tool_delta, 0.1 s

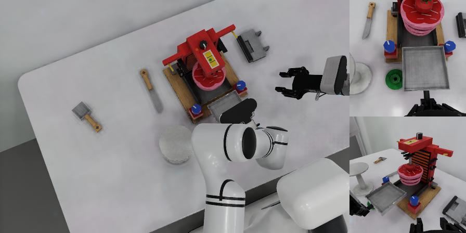R 308 1289 407, -72 64 25, 32 0 95, 39. L 197 1333 268, -6 96 26, 87 -8 48, 11. Camera 1420, 0 97 23, 100 0 0

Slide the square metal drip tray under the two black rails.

R500500500500500500501 L502496540509500502489
